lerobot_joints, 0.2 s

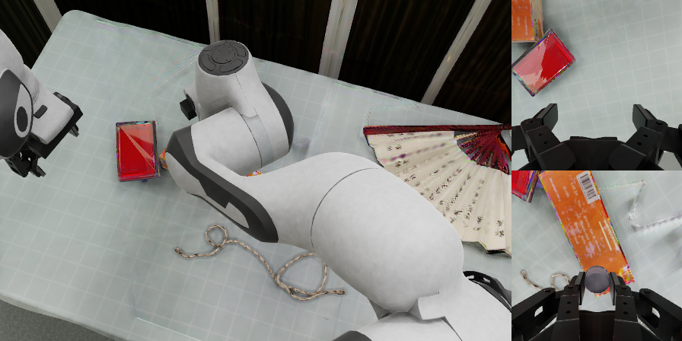R joints 14 36 28 -96 -19 127 -52, 533 164 141, -2 1 -100, 82 -57 -2, 28. L joints 25 -7 1 -141 0 133 82, 419 451 215, -1 -1 -100, -98 20 0, 85. Camera 160 -18 1028, 38 13 -91, 33 -94 0
{"right_j1.pos": 13.7, "right_j2.pos": 35.7, "right_j3.pos": 28.2, "right_j4.pos": -96.4, "right_j5.pos": -18.7, "right_j6.pos": 126.6, "right_j7.pos": -51.6, "right_grip.pos": 33, "left_j1.pos": 25.0, "left_j2.pos": -7.3, "left_j3.pos": 0.8, "left_j4.pos": -140.6, "left_j5.pos": 0.0, "left_j6.pos": 132.9, "left_j7.pos": 82.0, "left_grip.pos": 100}

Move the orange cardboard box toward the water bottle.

{"right_j1.pos": 17.3, "right_j2.pos": 41.9, "right_j3.pos": 25.6, "right_j4.pos": -91.8, "right_j5.pos": -21.5, "right_j6.pos": 128.6, "right_j7.pos": -48.2, "right_grip.pos": 0, "left_j1.pos": 24.9, "left_j2.pos": -7.8, "left_j3.pos": 0.7, "left_j4.pos": -140.7, "left_j5.pos": -0.2, "left_j6.pos": 132.5, "left_j7.pos": 82.1, "left_grip.pos": 100}
